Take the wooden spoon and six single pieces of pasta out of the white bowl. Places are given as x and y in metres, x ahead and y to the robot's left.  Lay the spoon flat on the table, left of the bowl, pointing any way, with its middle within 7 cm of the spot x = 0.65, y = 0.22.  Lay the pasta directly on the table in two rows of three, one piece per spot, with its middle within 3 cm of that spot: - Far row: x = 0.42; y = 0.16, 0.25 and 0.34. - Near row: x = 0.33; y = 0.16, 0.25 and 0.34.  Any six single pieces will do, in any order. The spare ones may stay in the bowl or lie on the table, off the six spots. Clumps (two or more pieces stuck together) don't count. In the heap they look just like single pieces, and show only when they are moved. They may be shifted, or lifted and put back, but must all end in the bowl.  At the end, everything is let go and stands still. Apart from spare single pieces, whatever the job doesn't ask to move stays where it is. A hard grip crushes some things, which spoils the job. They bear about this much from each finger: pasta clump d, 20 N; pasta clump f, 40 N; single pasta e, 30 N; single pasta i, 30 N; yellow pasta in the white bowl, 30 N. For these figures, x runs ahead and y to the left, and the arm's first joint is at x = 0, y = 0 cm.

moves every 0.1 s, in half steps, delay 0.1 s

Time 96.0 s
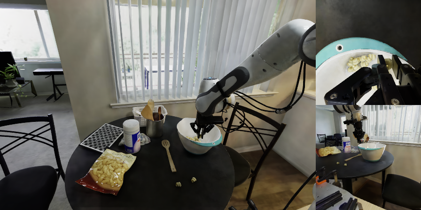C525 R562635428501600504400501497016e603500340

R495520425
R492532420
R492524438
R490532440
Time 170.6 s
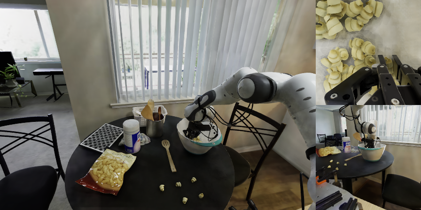C525 R557670471487599498404487476016e597538379

R520364472507502490490
R516354465507504487490
R510350460508504486490
R504358455509504487490
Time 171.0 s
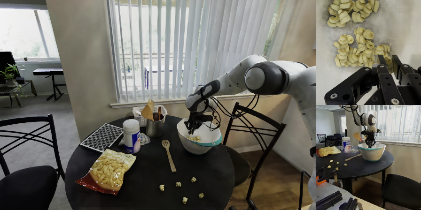C525 R558648471492600503404493474016e598526371

R501368452509506487490
R502392453507506490490
R504412457505506491490
R508446464503504494490
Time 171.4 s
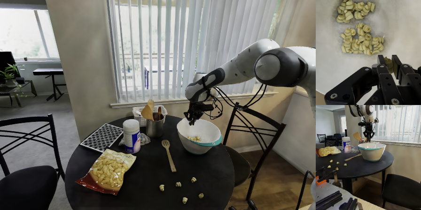C525 R557631468497600506403499475016e598517363

R509472470
R509490476
R508498477
R505496480
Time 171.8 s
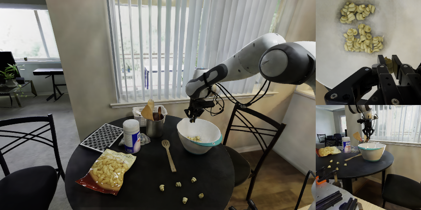C525 R558630467498600506403499475016e598515361

R503494481
R502494483
R502494483
R502494483
R502492483
R502492483
R501492484
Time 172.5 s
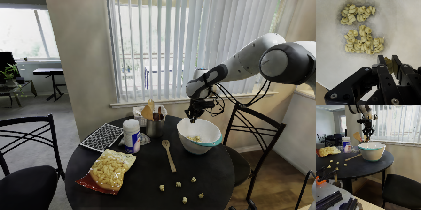C525 R558630467498600506403500475016e598515361

R502492486
R501494487
R501494490
R501496493
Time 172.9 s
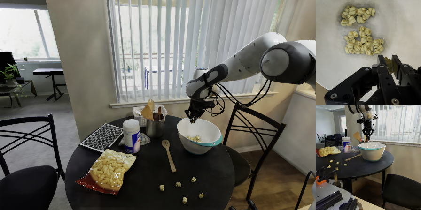C525 R558629466498600506403500475016e598514360

R501496493
R503496494
R501496496
R500496497
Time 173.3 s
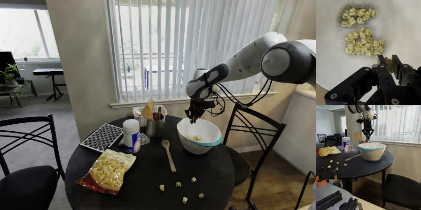C525 R558629465498600506403500476016e598514360

hold
hold
hold
hold
hold
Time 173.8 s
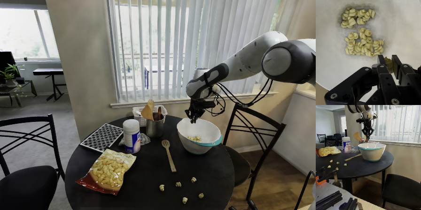C525 R558629465498600506403500476016e598513359

hold
hold
hold
hold
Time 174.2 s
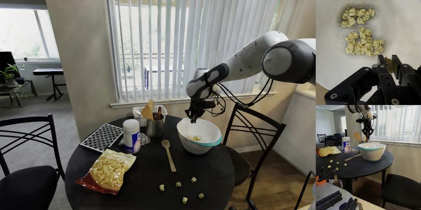C525 R558629465498600507403500476016e598513359

hold
R492504473
R484506447
R478508420
R476506405
